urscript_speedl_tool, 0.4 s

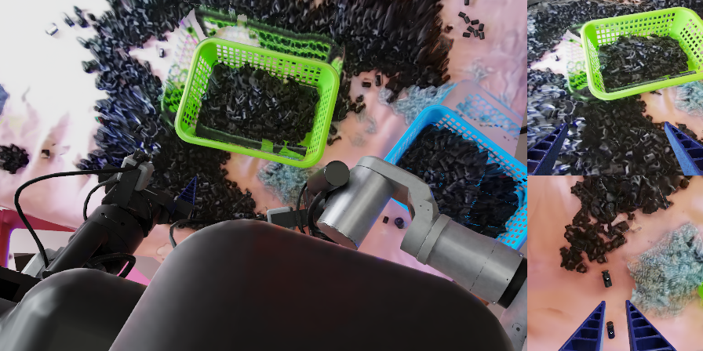R 90 959 73, -22 98 -3, -17 -1 99, 23. L -172 878 154, 35 60 72, 90 0 -44, 103. Camera 1035, 0 99 16, 100 0 0

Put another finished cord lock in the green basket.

speedl(in_tool([-0.004, -0.016, 0.024, 0.01, -0.03, -0.03]), a=5) # right
rq_move(196) # right
speedl(in_tool([0.000, 0.000, 0.000, 0.00, 0.00, 0.00]), a=5) # left
rq_move(0) # left
